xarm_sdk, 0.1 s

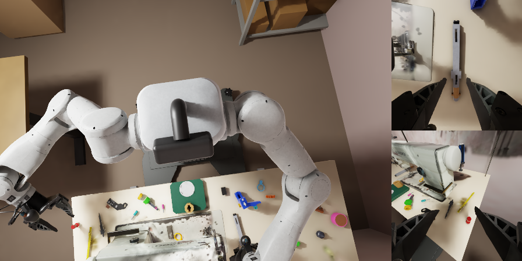R 252 -508 150, 69 40 -60, 49 -87 -2, 82. L 468 171 43, 0 2 -100, -13 99 2, 48. Camera 113 18 1047, -16 2 -99, 14 99 0
right.set_servo_cartesian([252.2, -508.2, 149.6, -177.7, -53.3, 27.4])
right.set_gripper_position(850)
left.set_servo_cartesian([468.4, 171.3, 43.2, 178.9, 0.4, -172.8])
left.set_gripper_position(502)

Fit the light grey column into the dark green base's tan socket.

left.set_servo_cartesian([467.5, 172.3, 42.0, 178.8, -0.5, -172.8])
left.set_gripper_position(397)
